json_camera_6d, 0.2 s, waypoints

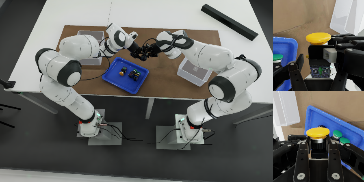R 60 -284 1110, -69 15 71, 69 45 57, 31. L 65 -253 1104, 69 46 56, 68 -14 -72, 66. Camera 1078, -1 -43 -90
{"right": {"position": [0.060, -0.284, 1.110], "rotation": [0.237, -0.882, 0.408, 0.687, 0.449, 0.571], "gripper": 0.031}, "left": {"position": [0.065, -0.253, 1.104], "rotation": [0.249, -0.877, 0.410, 0.680, -0.143, -0.719], "gripper": 0.066}}

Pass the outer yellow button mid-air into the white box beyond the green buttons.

{"right": {"position": [0.066, -0.285, 1.118], "rotation": [0.240, -0.876, 0.419, 0.692, 0.457, 0.559], "gripper": 0.000}, "left": {"position": [0.065, -0.254, 1.103], "rotation": [0.246, -0.879, 0.409, 0.678, -0.145, -0.720], "gripper": 0.066}}
